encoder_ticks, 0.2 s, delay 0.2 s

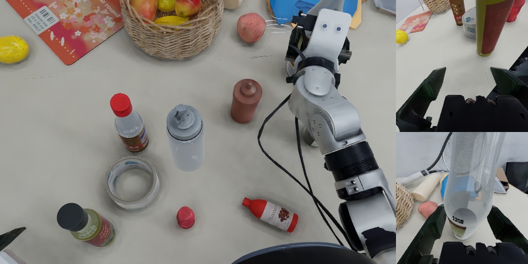R joints -59 -19 8 30 38 25 -41, 481 -200 123, 88 -38 -30, -40 -92 1, 63. L joints 27 47 38 -3 -20 -7 -65, 178 292 54, 65 -48 -59, -70 -68 -22, 82. Camera 99 58 668, 37 -4 -93, -12 -99 0
1375,1828,2143,2387,2478,2327,1585,63,2351,2579,2485,2018,1823,1968,1303,82

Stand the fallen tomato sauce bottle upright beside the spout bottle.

1380,1829,2143,2384,2476,2330,1588,81,2351,2579,2485,2018,1823,1968,1303,82
